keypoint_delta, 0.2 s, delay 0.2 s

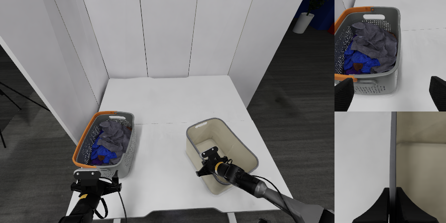R 189 771 371, -26 77 58, 89 -4 45, 6. L -241 629 257, -1 53 85, 100 3 0, 86. Camera 968, 0 73 68, 100 0 0

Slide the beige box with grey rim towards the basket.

R477502514489501489477503488 L497476573501500495514504500
